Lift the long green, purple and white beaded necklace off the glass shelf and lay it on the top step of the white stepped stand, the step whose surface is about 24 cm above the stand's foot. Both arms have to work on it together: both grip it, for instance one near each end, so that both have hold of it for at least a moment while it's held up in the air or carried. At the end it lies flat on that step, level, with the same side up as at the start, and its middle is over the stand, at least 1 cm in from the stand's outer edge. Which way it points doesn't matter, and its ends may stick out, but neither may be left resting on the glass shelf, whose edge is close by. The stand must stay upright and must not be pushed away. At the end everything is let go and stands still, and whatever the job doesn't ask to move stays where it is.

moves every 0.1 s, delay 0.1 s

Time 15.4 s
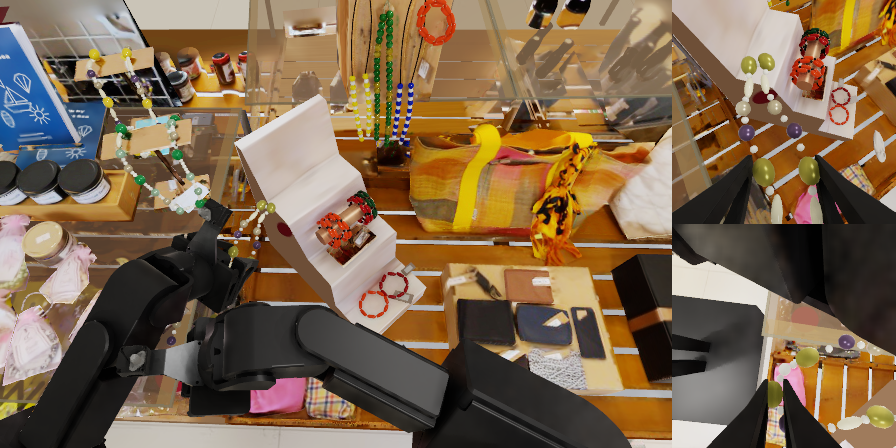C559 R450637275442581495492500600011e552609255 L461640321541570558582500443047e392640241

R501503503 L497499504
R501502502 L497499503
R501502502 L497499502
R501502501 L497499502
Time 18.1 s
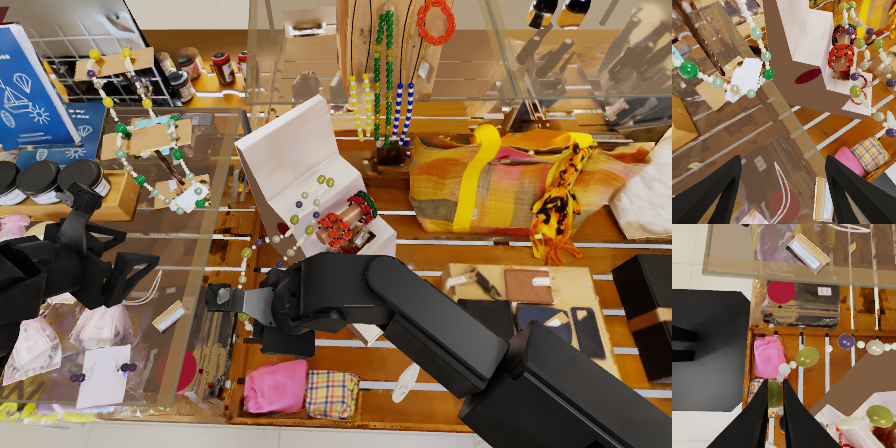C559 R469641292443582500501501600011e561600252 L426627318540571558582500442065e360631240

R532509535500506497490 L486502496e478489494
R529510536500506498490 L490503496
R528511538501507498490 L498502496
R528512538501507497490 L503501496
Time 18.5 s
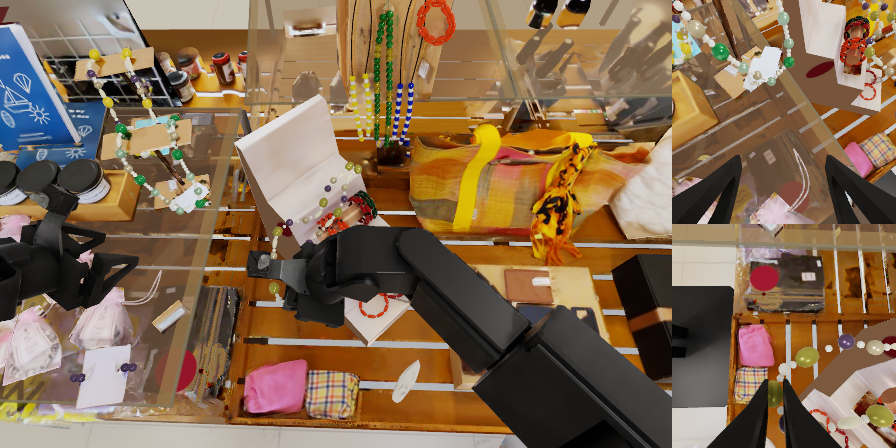C559 R479644303443582502506502600011e563597253 L420627318539571559583501444065e353627238

R519512539500506498490 L503501496
R512512540500507498490 L503501496e491494502
R503511537500506499490 L502501497e490492503
R500508525501503499490 L499501497
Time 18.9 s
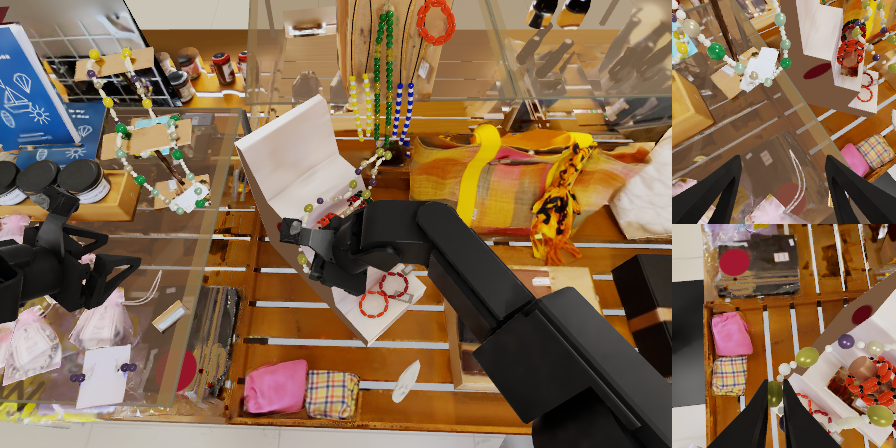C559 R486649316445583506514502599011e561596257 L421628318540571558582500443065e352627238

R497506520 L500498501
R493504516 L501498501
R489503515
R490503513500501499490 Le492492504
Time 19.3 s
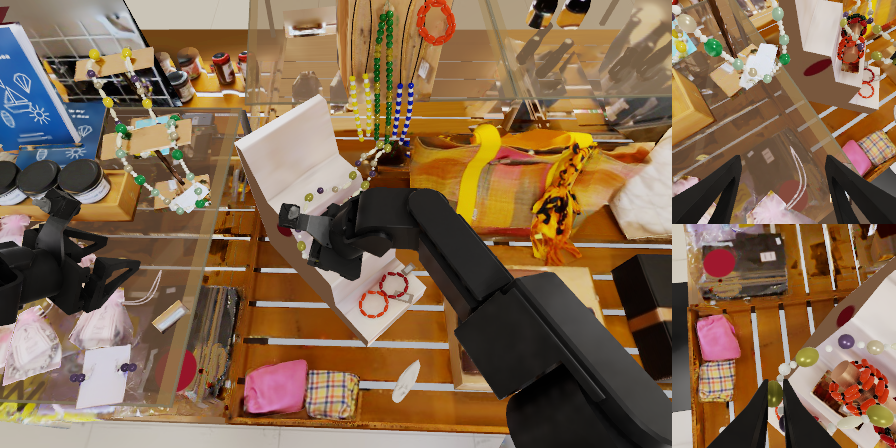C559 R485651323446584508516501599011e556596261 L421628317540571558582501443065e351626238

R494504510 Le491492504
R495503509 L498501499
R495503508
R494503509
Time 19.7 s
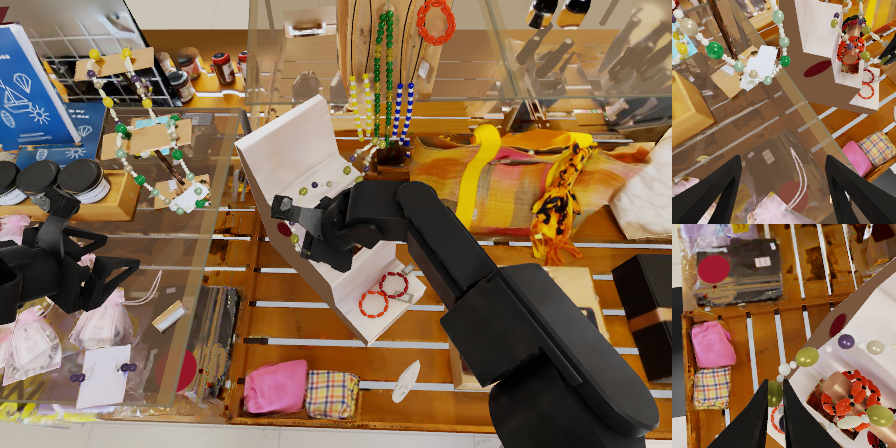C559 R483651326446583509518501598011e553597264 L421627317540571558582501443065e349624240

R494504508
R496503506
R498503503 Le494494503
R499502502 Le494494503
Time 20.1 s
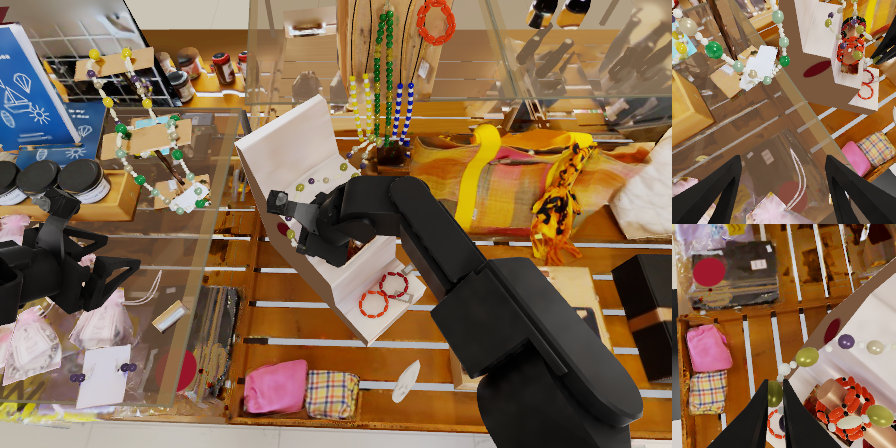C559 R481652328445583509518501598011e551597266 L421627317540571558582500443065e349624240

R499502502
R499502501
hold
hold
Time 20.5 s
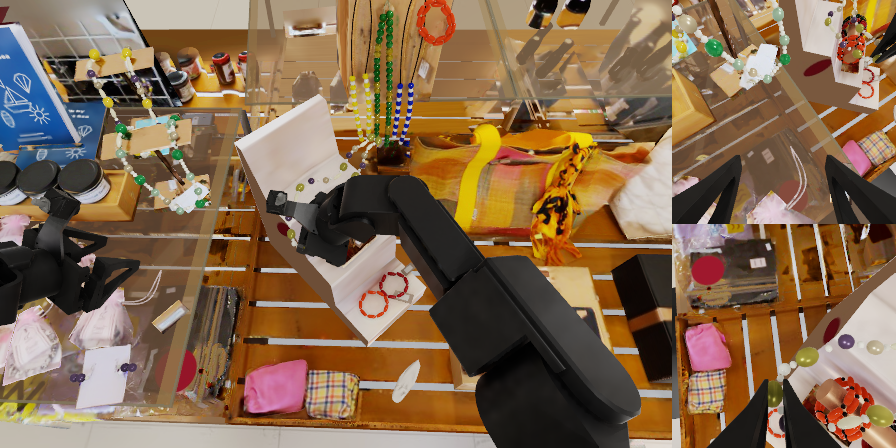C559 R481652329446584509518501598011e550597266 L421628317540571558582501443065e348623240

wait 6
R493505504
R488509506
R487508504
R492508503
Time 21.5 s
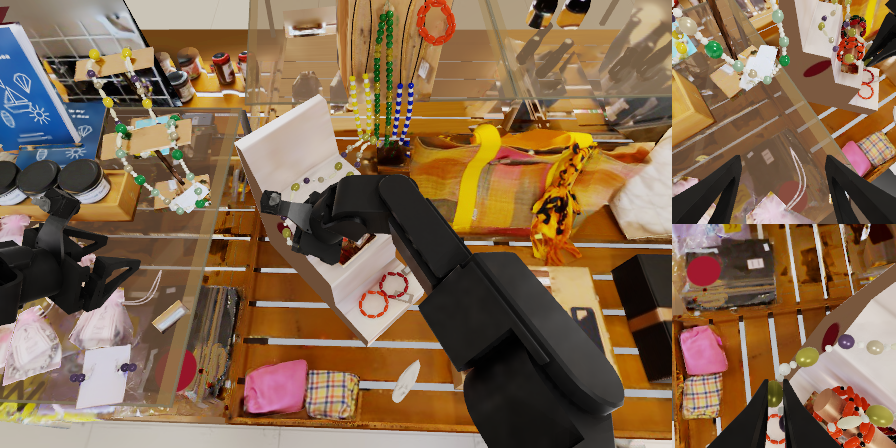C559 R478654330446584509517501599011e548597268 L421627317540571558582501443065e348623240

R498509504
R498509503
R497508501
R497507501
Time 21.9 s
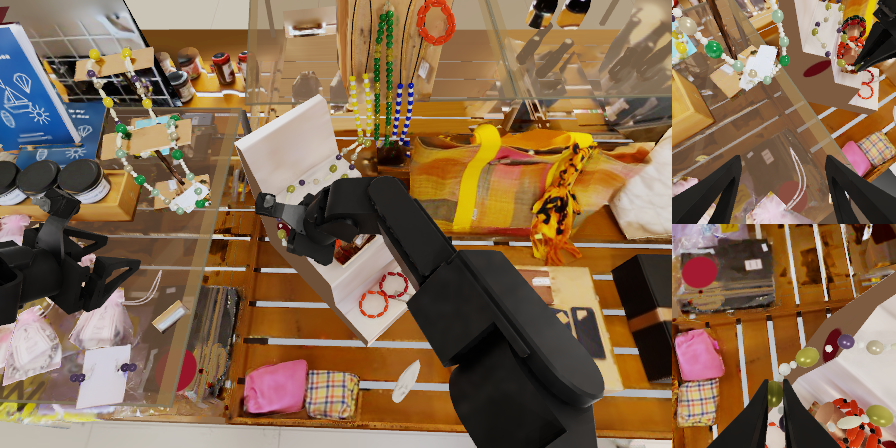C559 R476658332446584509517500598011e545598269 L421627317540571558582500443065e348623240

R499508501
R499509500
R499507499
R500505498
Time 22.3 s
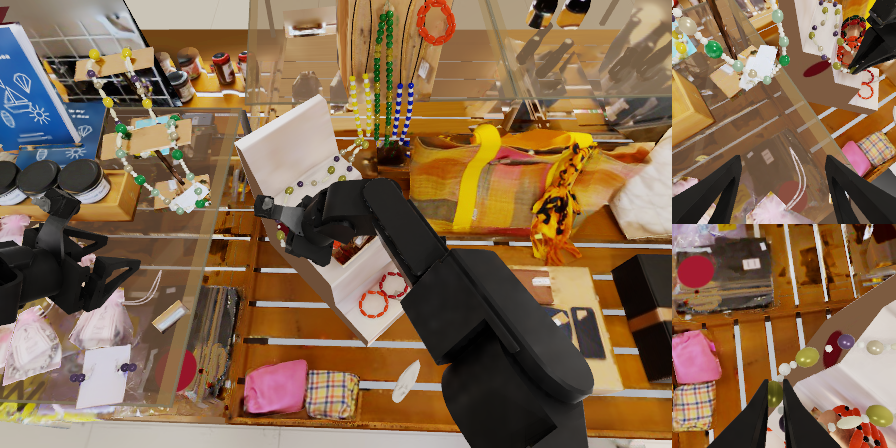C559 R475660332446584509517500598011e543599270 L421627317540571558582500443065e348623240

R500504498
R500504498
R500504498
R501504498
R501504498
R501503498
R501502499
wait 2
R501501499500501500518
R501501499500501500518
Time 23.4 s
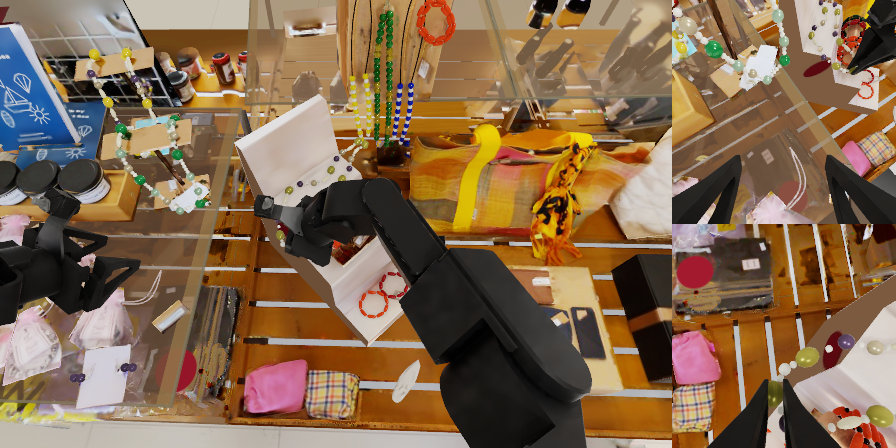C559 R475660333446584509518500598011e543599270 L421627317540571558582501443065e348623240

R500500499500500500515
hold
hold
hold
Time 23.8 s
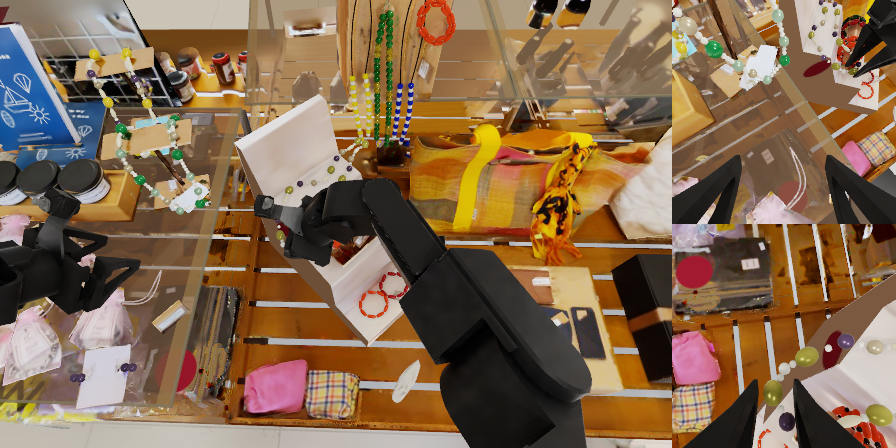C559 R475660333446584510518500598026e543599270 L421627317540571558582501443065e348623240

hold
R502493500
R503485500
R511471499
R525463500
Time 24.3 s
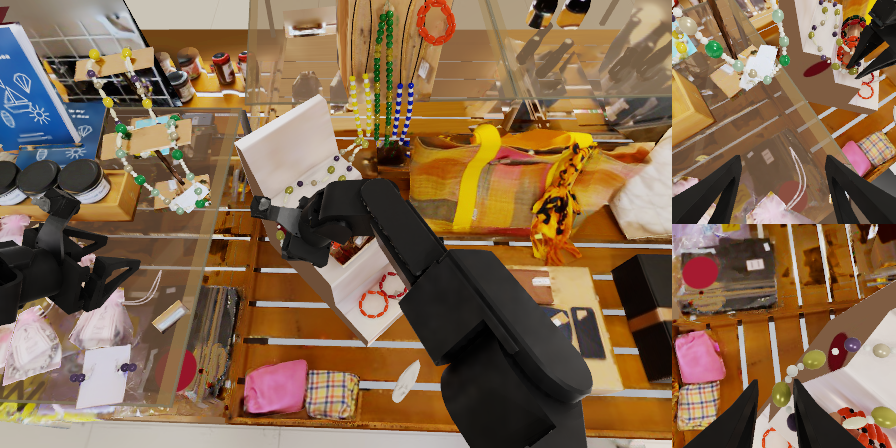C559 R474658331447584507517502599026e544598269 L421627317540571558582501443065e348623240

R540462501502501500511
R545459503503501501511
R534468504503501501512
R522480504503501500507
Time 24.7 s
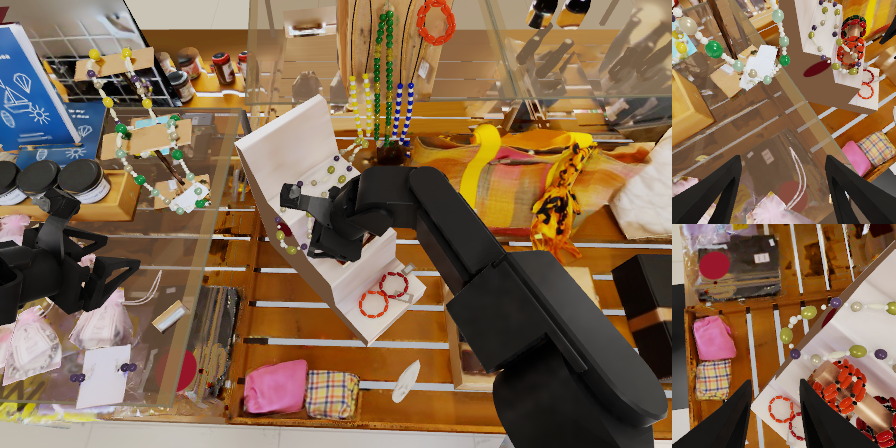C559 R488647328447584507518503598037e554593265 L421627317540571558582501443065e348623240

R510487502
R506488502
R508488503
R511487504
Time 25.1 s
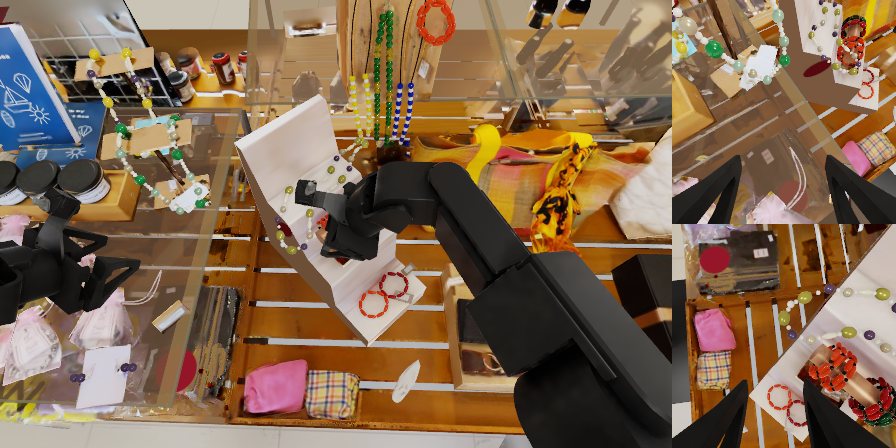C559 R492645327447584507517502599042e558591263 L421627317540571558582501443065e348623240

R510486504
R509486504
R507488505
R505490505
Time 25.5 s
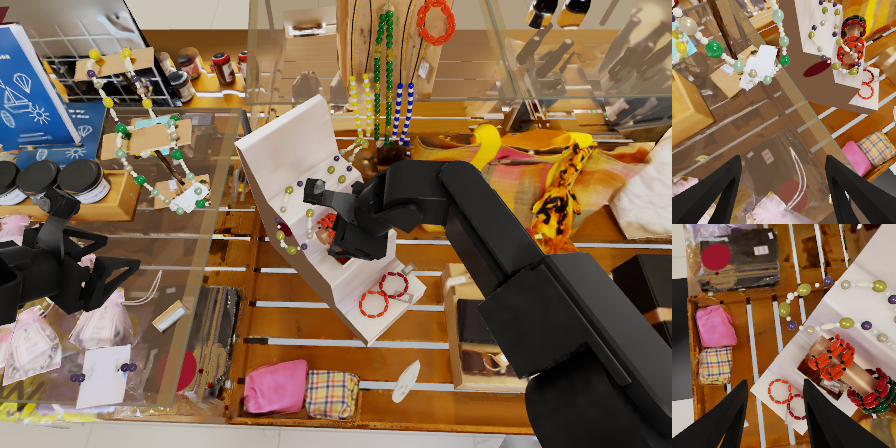C559 R495644327447584507517502598042e559590262 L421627317540571558582501443065e348623240

R503490505
R502491505
R503491505
R503490505
R502492504
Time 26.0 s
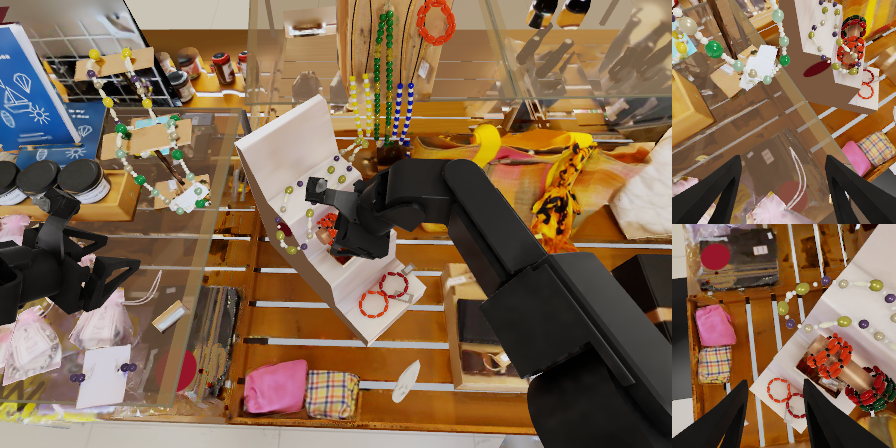C559 R496643327447584508517502598042e560590262 L421627317540571558582501443065e348623240

R501496502
hold
hold
hold
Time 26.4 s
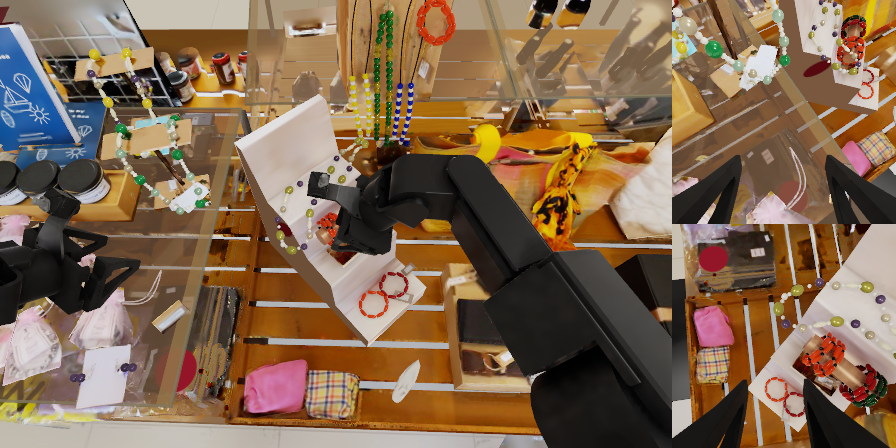C559 R496641328447584509518501598042e560589262 L421627317540571558582501443065e348623240

hold
hold
hold
hold
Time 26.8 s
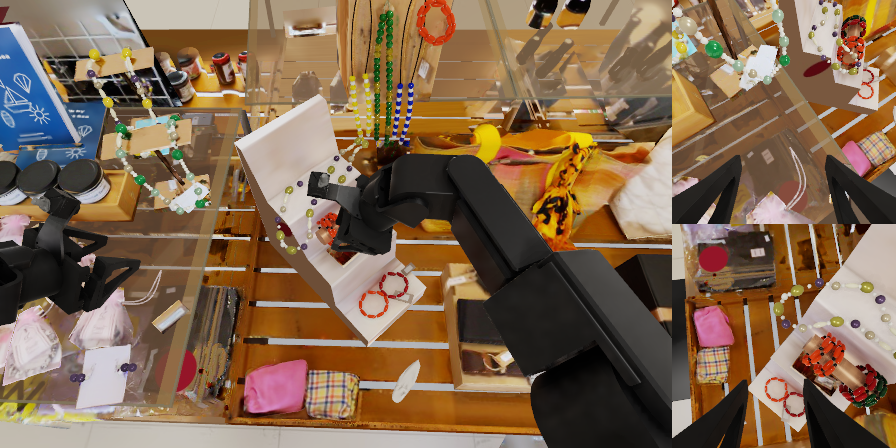C559 R496641328447584509518501598042e560589262 L421627317540571558582501443065e348623240

hold
hold
hold
hold
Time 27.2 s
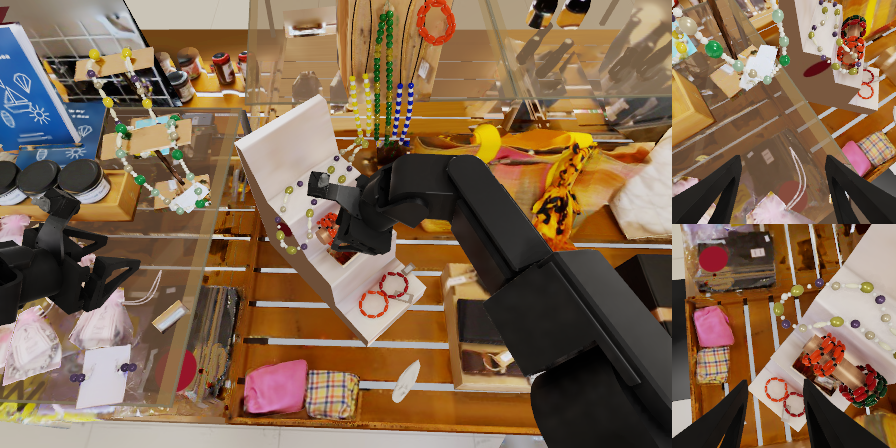C559 R496641328447584509518501598042e560589262 L421627317540571558582501443065e348623240

hold
hold
hold
hold
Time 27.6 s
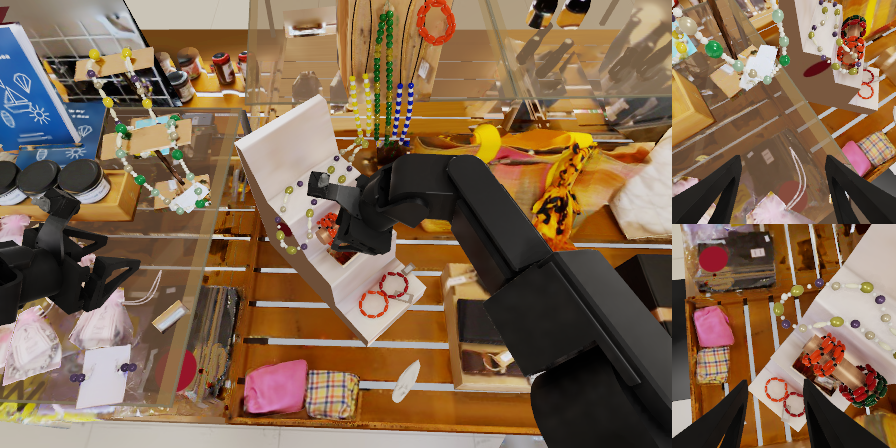C559 R496641328446584509518501598042e560589262 L421627317540571558582501443065e348623240

done
